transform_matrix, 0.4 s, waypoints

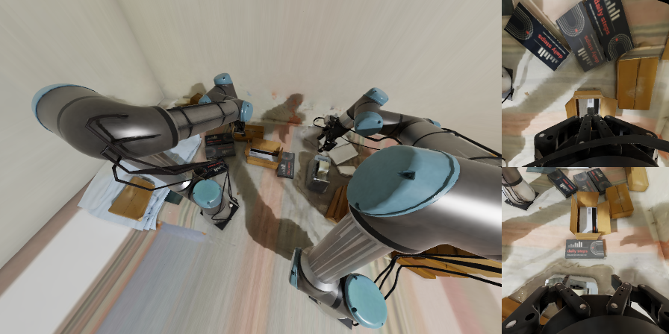R 548 -4 207, -5 32 -95, 93 37 8, 87. L 401 400 201, 12 -23 -97, 94 33 4, 1. Camera -124 2 760, 50 33 -80, 55 -84 0
right matrix: -0.371 0.927 -0.046 0.548 0.874 0.366 0.319 -0.004 0.313 0.078 -0.947 0.207; gripper: 0.087
left matrix: -0.309 0.944 0.118 0.401 0.915 0.329 -0.233 0.400 -0.259 0.036 -0.965 0.201; gripper: 0.001

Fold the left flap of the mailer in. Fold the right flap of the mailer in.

right matrix: -0.329 0.941 -0.083 0.505 0.873 0.337 0.353 0.122 0.360 0.044 -0.932 0.129
left matrix: -0.309 0.944 0.119 0.401 0.915 0.329 -0.233 0.401 -0.258 0.037 -0.965 0.201; gripper: 0.000
